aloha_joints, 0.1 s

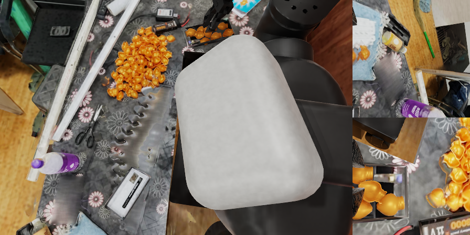R joints -92 -125 133 -92 -43 4 42, 108 -599 83, 35 24 -90, 39 -92 -10, 27. L joints 12 15 46 -131 -18 54 -81, 377 441 252, 75 -33 -57, -39 -92 1, 92. Camera 161 42 900, 3 -23 -97, -99 -14 0
[0.204, 0.258, 0.797, -2.290, -0.311, 0.936, -1.421, 1.00, -1.606, -2.189, 2.316, -1.614, -0.753, 0.066, 0.738, 0.29]

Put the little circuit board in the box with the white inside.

[0.204, 0.258, 0.797, -2.290, -0.311, 0.936, -1.421, 1.00, -1.620, -2.196, 2.326, -1.608, -0.757, 0.040, 0.740, 0.30]
